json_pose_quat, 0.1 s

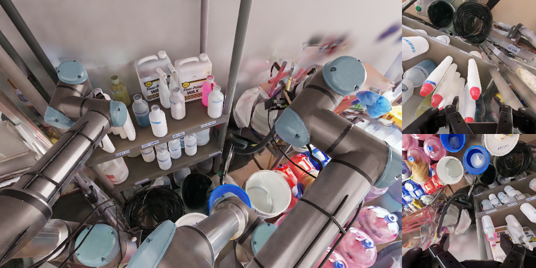R 371 -318 526, 48 1 -87, -2 100 0, 88. L 492 407 347, 26 25 -93, -72 70 -1, 63. Camera -114 -35 1079, 57 -2 -82, -1 -100 2
{"right": {"position": [0.371, -0.318, 0.526], "rotation": [0.250, -0.010, 0.968, 0.004], "gripper": 0.088}, "left": {"position": [0.492, 0.407, 0.347], "rotation": [0.170, -0.383, 0.906, 0.064], "gripper": 0.063}}

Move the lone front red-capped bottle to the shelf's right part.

{"left": {"position": [0.514, 0.431, 0.295], "rotation": [0.147, -0.506, 0.846, 0.087], "gripper": 0.064}}
